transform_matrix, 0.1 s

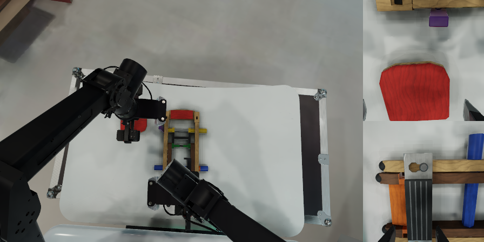R 186 -5 62, -1 17 -99, 100 5 0, 36. L 384 150 67, 0 -5 -100, -100 -5 0, 87. Camera 226 3 759, 22 1 -98, 7 -100 0
right matrix: -0.049 0.999 -0.008 0.186 0.984 0.049 0.170 -0.005 0.170 0.001 -0.985 0.062; gripper: 0.036
left matrix: 0.054 -0.999 0.001 0.384 -0.997 -0.054 -0.047 0.150 0.047 0.001 -0.999 0.067; gripper: 0.087

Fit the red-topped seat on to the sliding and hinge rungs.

right matrix: -0.050 0.999 -0.004 0.187 0.984 0.050 0.171 -0.005 0.171 0.005 -0.985 0.062; gripper: 0.035
left matrix: 0.062 -0.998 0.001 0.385 -0.998 -0.062 -0.020 0.154 0.020 0.000 -1.000 0.065; gripper: 0.088
